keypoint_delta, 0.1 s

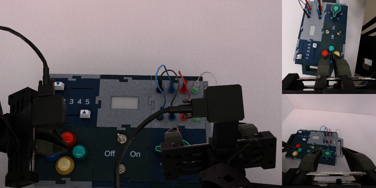R 94 563 213, -9 70 71, 99 0 12, 67. L -138 643 210, 52 85 6, 11 0 -99, 0. Camera 757, 0 90 44, 100 0 0

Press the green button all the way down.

R500500500496499499505499500 L513498502503498503502498503
